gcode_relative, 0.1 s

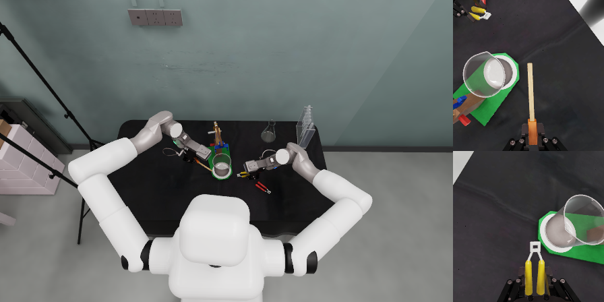R 436 -116 106, 2 63 -78, 92 29 26, 27. L 448 119 209, -6 -30 -95, -83 55 -12, 11. Camera -128 -15 1243, 52 0 -85, 2 -100 2

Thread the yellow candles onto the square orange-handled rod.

T1 G91 G1 X-1.4 Y3.4 Z6.2 A3.8 B0.5 C-1.4 S0.0
T2 G91 G1 X-4.5 Y-4.5 Z9.6 A-0.1 B0.7 C4.0 S0.0
